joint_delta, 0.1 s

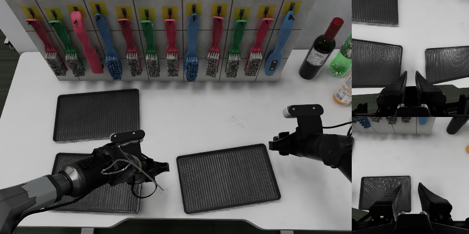R joints 8 80 -39 12 27 -11, 304 -246 131, 46 19 -87, 15 -98 -13, 37. L joints -45 87 -44 6 35 -55, 220 104 100, 21 -17 -96, 9 -98 19, 20. Camera -6 -2 853, 46 4 -89, 3 -100 -3

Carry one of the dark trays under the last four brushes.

R487502489507635483501 L435544467510507405499
